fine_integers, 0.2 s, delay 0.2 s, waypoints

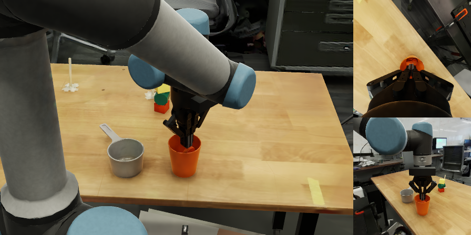R 419 -72 96, 0 0 -100, -76 64 0, 1. Camera -432 -143 757, 81 9 -58, 11 -99 0
41933,-7167,9645,-13235,28471,55,149

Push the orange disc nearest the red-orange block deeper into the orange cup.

42276,-6725,9645,-13280,28470,122,1
